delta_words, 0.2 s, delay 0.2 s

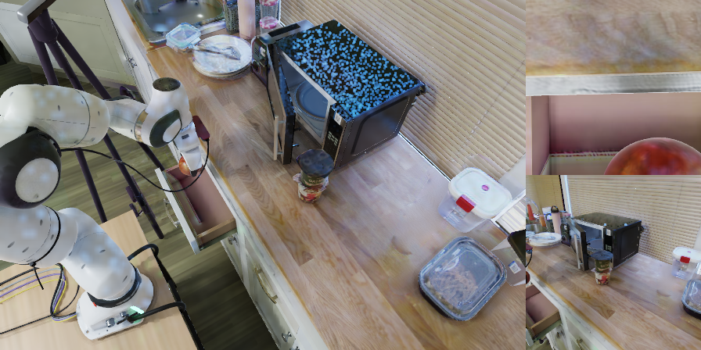R -244 929 693, -1 100 -1, 49 0 -87, 75. Camera 983, 0 82 57, 100 0 0

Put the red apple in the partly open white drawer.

R left 14 down 62 away 7 ccw 1 close 6
